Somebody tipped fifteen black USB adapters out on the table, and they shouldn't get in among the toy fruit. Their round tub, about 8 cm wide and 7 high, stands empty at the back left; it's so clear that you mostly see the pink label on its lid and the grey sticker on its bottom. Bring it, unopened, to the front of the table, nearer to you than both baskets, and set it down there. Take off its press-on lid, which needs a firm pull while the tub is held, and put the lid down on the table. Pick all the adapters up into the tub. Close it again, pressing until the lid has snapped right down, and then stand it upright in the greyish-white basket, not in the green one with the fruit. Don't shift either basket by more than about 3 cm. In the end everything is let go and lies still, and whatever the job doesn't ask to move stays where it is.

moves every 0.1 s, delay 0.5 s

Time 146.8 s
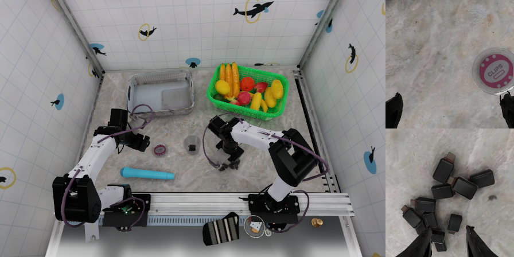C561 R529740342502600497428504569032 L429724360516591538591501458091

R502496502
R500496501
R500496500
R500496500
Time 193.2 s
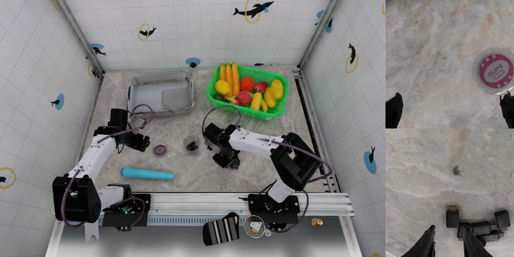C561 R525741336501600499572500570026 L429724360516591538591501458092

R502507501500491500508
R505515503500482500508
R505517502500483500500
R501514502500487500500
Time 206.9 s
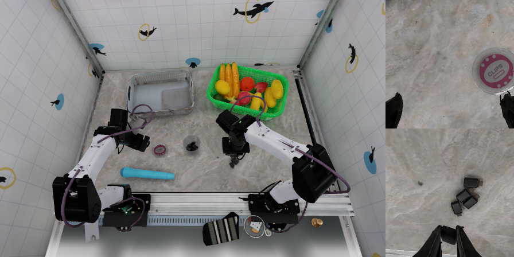C561 R529725344494600505600506502014 L429724360516591538591501458092

R446507517498518496490
R471522505497518495490
R489532495496517495490
R502530491497512495490
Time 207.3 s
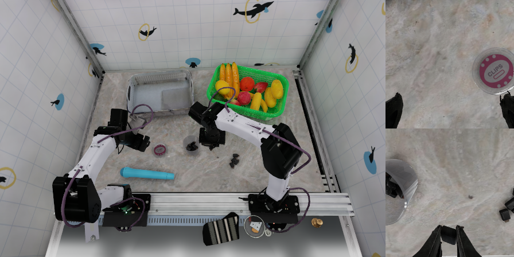C561 R506724352497600501599503489014 L429724360516591538591501458092

R500528495499508497490
R497519498500504499490
R496512498
R496506498
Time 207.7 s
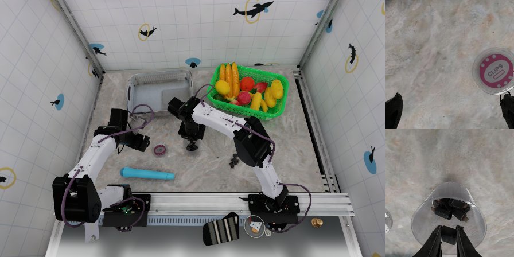C561 R489729360498600501596503473014 L429724360516591538591501458092

R497505497
R498505496
R499505496
R499505496
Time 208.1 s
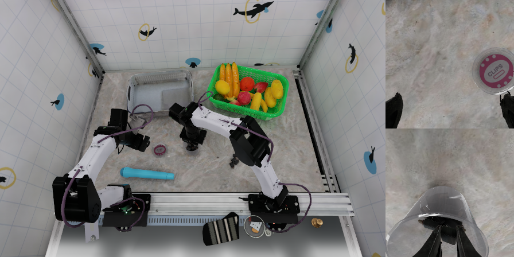C561 R491736359500600499594500465014 L429724360516591538591501458092

R499504496
R500501497
hold
R502499500
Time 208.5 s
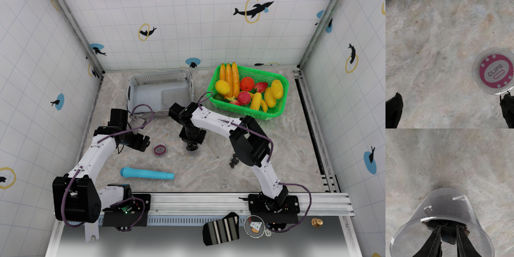C561 R490736359499600500594501465014 L429724360516591538591501458092

R502499501
R502499501
R502499501
R502499501
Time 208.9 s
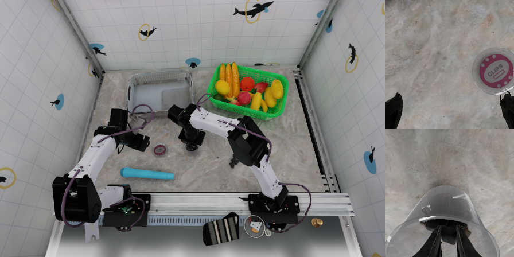C561 R489737358500600499594500465014 L429724360516591538591501458092

hold
hold
hold
hold
R501499500500500499514
R501499500500500499509
R501499500500500499506
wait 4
R499480500
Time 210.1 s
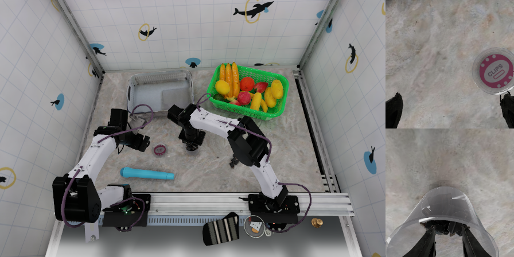C561 R490737358500600499594499465024 L429724360516591538591501458092

R498461500
R511450494501505501500
R528451485500510500500
R554469471498515499500
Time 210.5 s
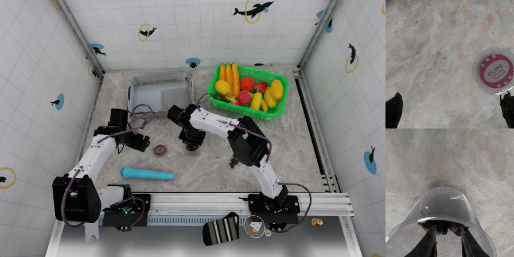C561 R490737358501600499594498465022 L429724360516591538591501458092

R568480465500517500500
R575494464501519501521
R568502471503520504521
R560510477505519506511
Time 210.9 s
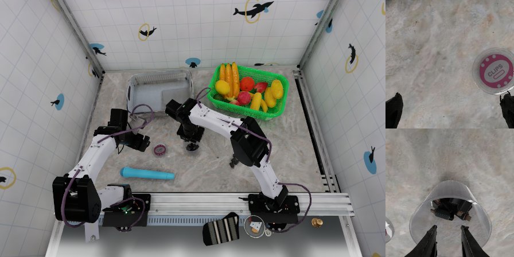C561 R489729359500600500593500463022 L429724360516591538591501458092

R556514479507519506500
R539524487507519507500
R524533494507518506500
R506532504507513506500
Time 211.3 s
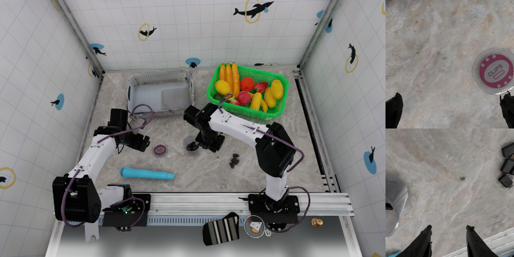C561 R513724345507600494586491450037 L429724360516591538591501458092

R497528509507508506500
R492514513508505507500
R493508512507504506500
R495505509505503505500
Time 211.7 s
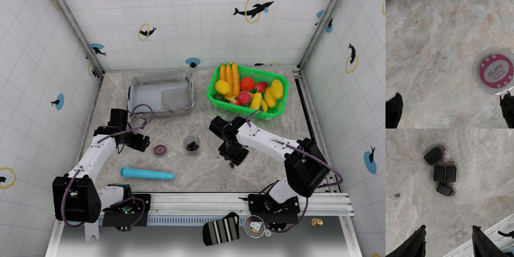C561 R533730335507600493576491435043 L429724360516591538591501458092

R497504507504503504500
R499504505503502503500
R499504504503502503500
R499502504502502502500
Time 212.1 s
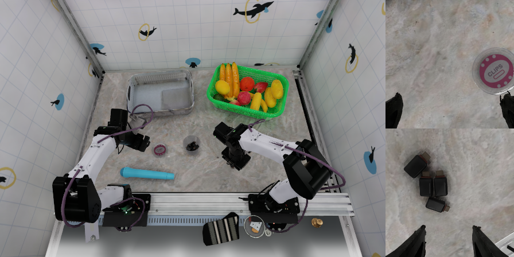C561 R535737334505600495571494430043 L429724360516591538591501458092

R498500503502501502500
R498498503
R499498501
hold
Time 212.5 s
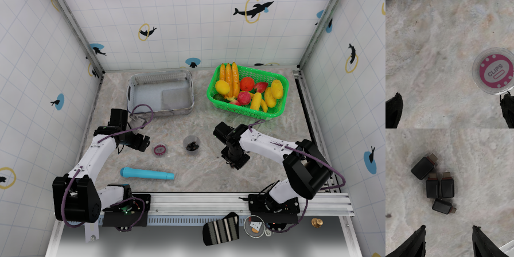C561 R534738335503600497570496429043 L429724360516591538591501458092

hold
hold
hold
hold
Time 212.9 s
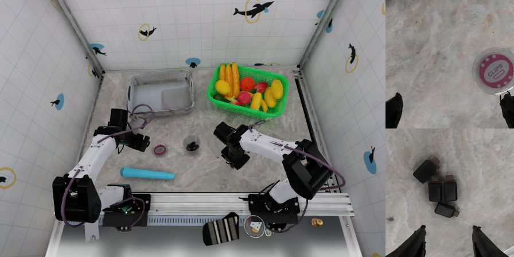C561 R534739336502600499570498428043 L429724360516591538591501458092

hold
R502503502500513500500
R504506506500526500500
R503508506500523500500
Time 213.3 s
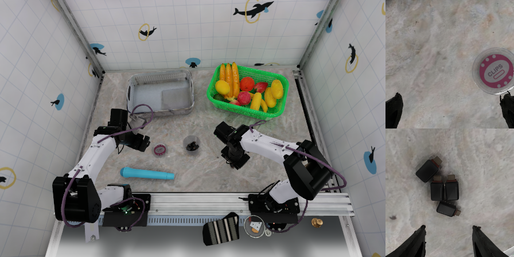C561 R533738336501600499570499428043 L429724360516591538591501458092

R501510504500515500500
R499511502500507500500
R499512501499504500500
R498512502
R498512501
R498512500
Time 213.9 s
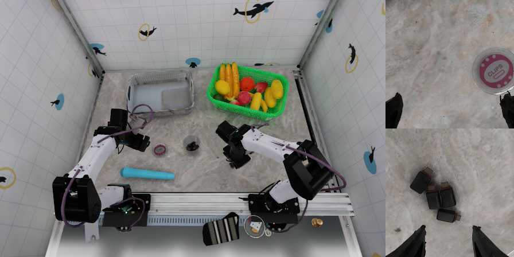C561 R535739338500600500555500416043 L429724360516591538591501458092

R499512500
R499510500
R499509500
R499507500
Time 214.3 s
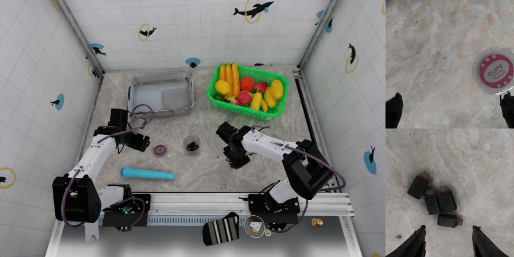C561 R535741338500600500552500415043 L429724360516591538591501458092

R499506500
R499506499
R499506499
R499505499
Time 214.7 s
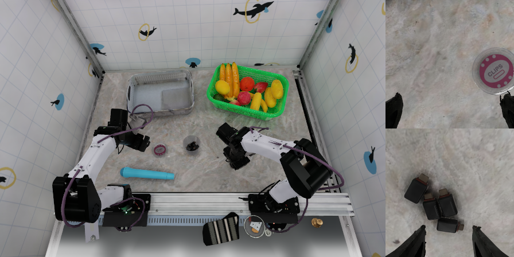C561 R535743338500600501552501414043 L429724360516591538591501458092

R499502500
hold
hold
hold
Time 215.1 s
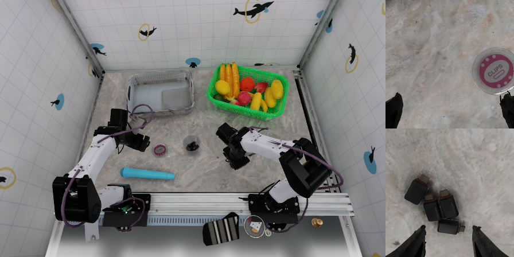C561 R535744338500600500552500414043 L429724360516591538591501458092

R499500499500500500463
R499500499500500500463
R499500500500500500483
hold
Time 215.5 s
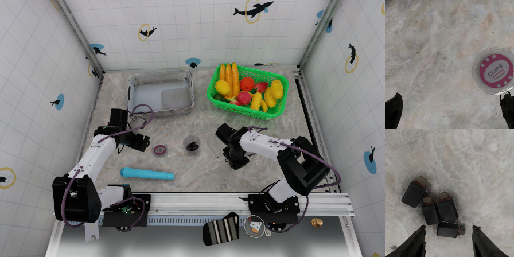C561 R535745338501600499552499414043 L429724360516591538591501458092

hold
hold
R499477500500495500500
R499455500500490500500
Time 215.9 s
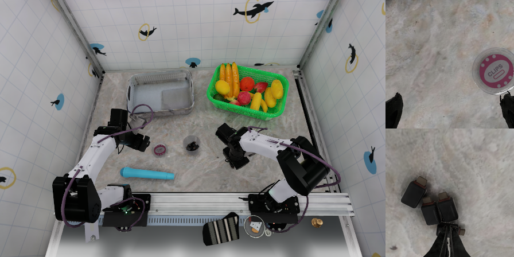C561 R535745338501600499551499414002 L429724360516591538591501458092

R487433505500486500500
R476420508500483500500
R457442511498481498500
R444471510495480495500
R437498512493481492500
R433503516494482493500
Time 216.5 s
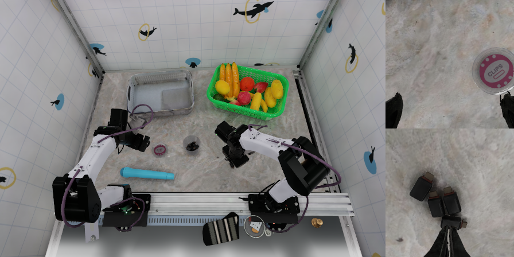C561 R533739340500600500553500415002 L429724360516591538591501458092

R431500521497482496500
R430500522498482498500
R457516510497481497500
R483532498496481495500
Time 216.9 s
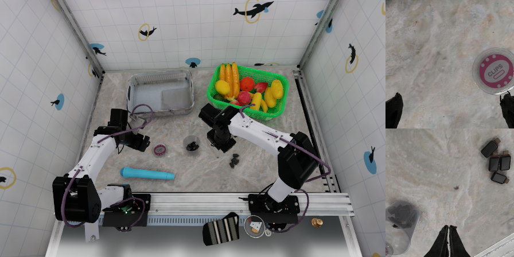C561 R515722349496600504566505425002 L429724360516591538591501458092

R503535490496485494500
R501532493498489497500
R497522497499492499500
R495513498500494500500
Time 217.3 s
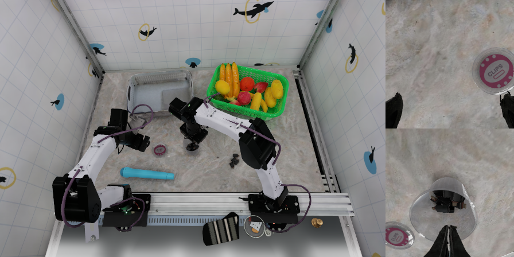C561 R489725359497600503577505436002 L429724360516591538591501458092

R495506498500495501500
R496504497500495500500
R498504496500495500500
R498504496499496499500
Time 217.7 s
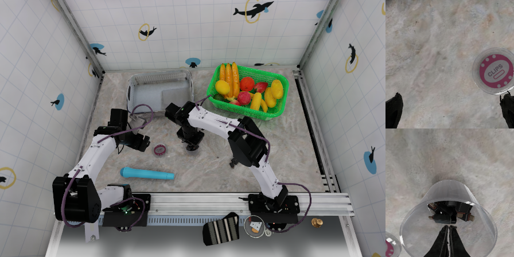C561 R488735358502600499583498444002 L429724360516591538591501458092

R499504496499496499500
R499502497
R499502498
hold
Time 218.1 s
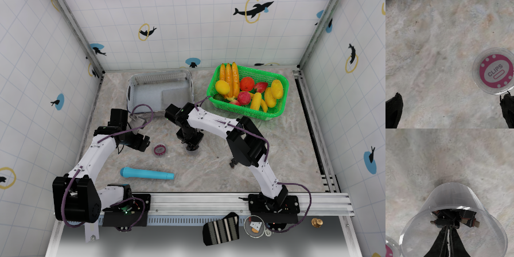C561 R488736359501600500583499445002 L429724360516591538591501458092

hold
hold
hold
hold
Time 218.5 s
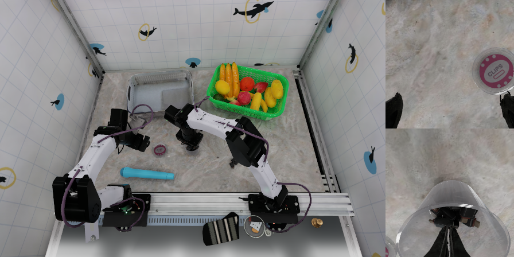C561 R487736358501600499585499448002 L429724360516591538591501458092

R500499500500501500509
R500498500500501500509
R500499500500501500505
hold
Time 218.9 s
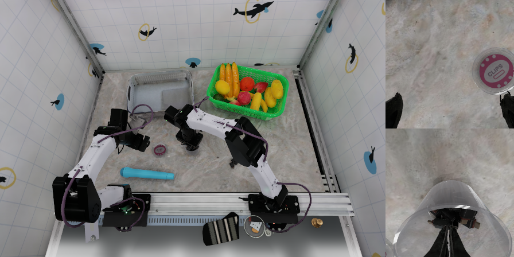C561 R487737358501600499586498448002 L429724360516591538591501458092

hold
hold
R500477500
R500455500
R519448491500507500500
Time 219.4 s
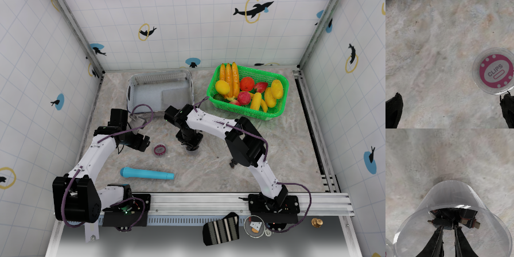C561 R487737358501600499586498448011 L429724360516591538591501458092

R543454479499514499500
R572474464497521497500
R583482461499524499500
R585490466501527501517
R578498473504527504517
R564505479505527504509
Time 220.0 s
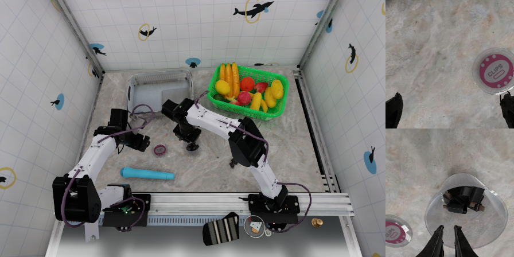C561 R488727357500600500584500446011 L429724360516591538591501458092

R554510482506526504500
R532513492506519505500
R518516499505512504500
R505510506505507504500
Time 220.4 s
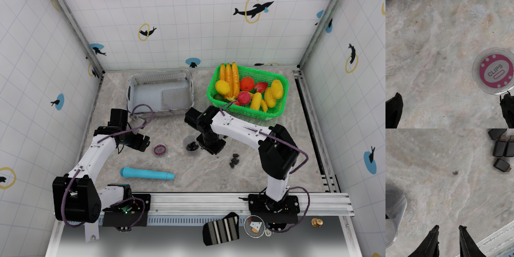C561 R514724343505600495572493431023 L429724360516591538591501458092

R501505507505505504500
R501500507504504504500
R502500505504504503500
R503499504503504502500
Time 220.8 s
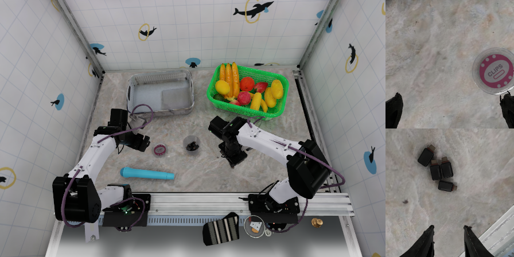C561 R532729335504600495555494417027 L429724360516591538591501458092

R503499503503504502500
R503498503503503502500
R502498502502502502500
R501499502
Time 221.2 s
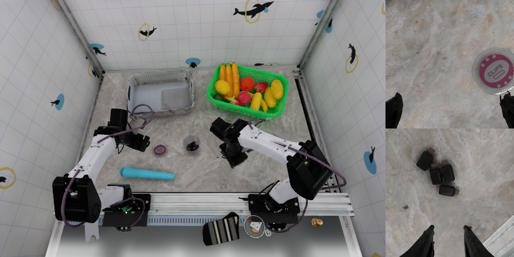C561 R531730336503600497554496416027 L429724360516591538591501458092

hold
hold
hold
hold
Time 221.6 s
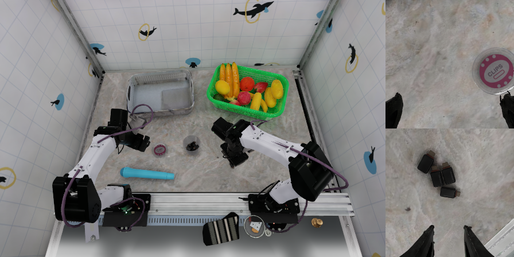C561 R532730336501600498552498415027 L429724360516591538591501458092

R507500510500481499513
R513500521500462499513
R517507530500446499507
R516513534500436499500
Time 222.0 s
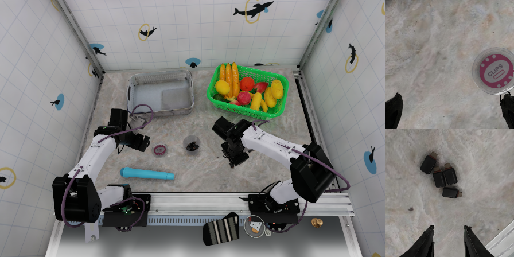C561 R532730337500600499551499414027 L429724360516591538591501458092

R507520528501430500500
R501523522502427501500
R497520514502445501500
R498519509501464500500
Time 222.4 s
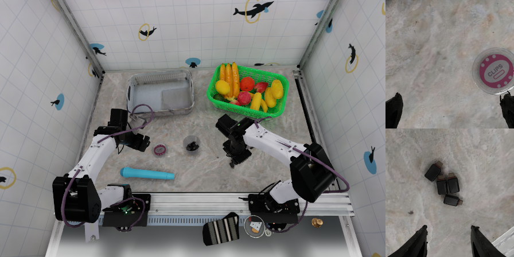C561 R536731341501600499568499426040 L429724360516591538591501458092

R499513507501480500500
R499508506501488500500
R499506504500492500500
R499505503500495499500
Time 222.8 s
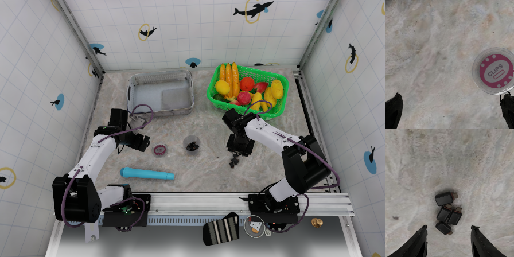C561 R539736346500600499596499471040 L429724360516591538591501458092

R500505502499496499500
R500505502499497499500
R500504502499497499500
R500502502
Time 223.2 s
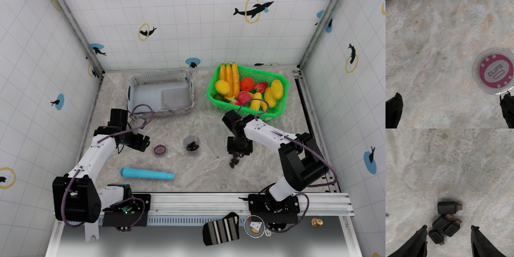C561 R538739347500600500600500491040 L429724360516591538591501458092

hold
hold
hold
hold
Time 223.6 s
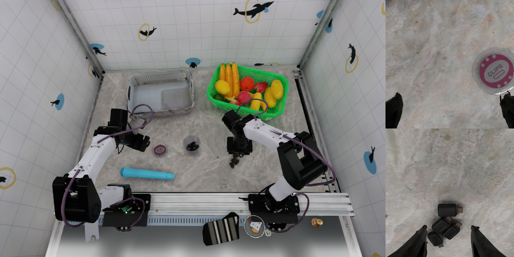C561 R538740348500600499600500494040 L429724360516591538591501458092

hold
hold
R499498501
R499498501
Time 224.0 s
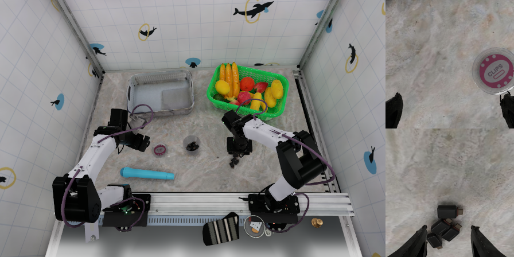C561 R538740348500600499600500495040 L429724360516591538591501458092

hold
R499498501
hold
R499498501
R499498501
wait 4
R501507500
R501515502
R501517501
R501517500
R502515498
R503515496
R504516495
